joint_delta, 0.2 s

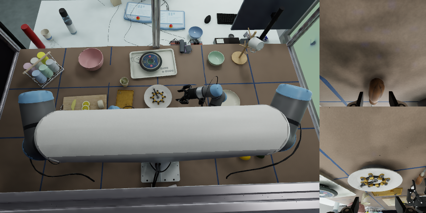R joints 35 -74 92 -15 112 191, 436 -145 142, 21 73 -65, -96 27 0, 69. L joints -20 -110 -85 -163 -109 182, 287 89 21, -1 -67 -75, 100 -1 0, 50. Camera -165 23 1438, 37 -2 -93, -4 -100 1

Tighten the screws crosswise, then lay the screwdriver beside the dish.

R500500500500500500501 L482531388581482501501
